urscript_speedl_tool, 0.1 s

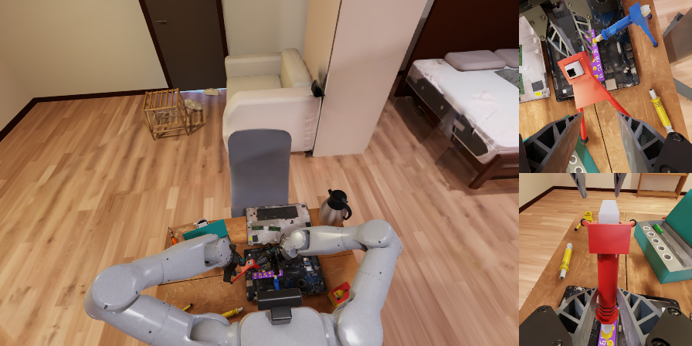R -44 1095 398, -78 60 -18, -22 0 98, 18. L -133 1030 370, 23 97 11, -11 14 -98, 36. Camera 1251, -3 75 66, 100 3 0

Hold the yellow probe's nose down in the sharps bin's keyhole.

speedl(in_tool([0.010, 0.004, 0.043, -0.04, -0.55, 0.03]), a=5) # right
rq_move(255) # right
speedl(in_tool([-0.119, 0.066, 0.044, 0.13, 0.03, 0.57]), a=5) # left
rq_move(144) # left
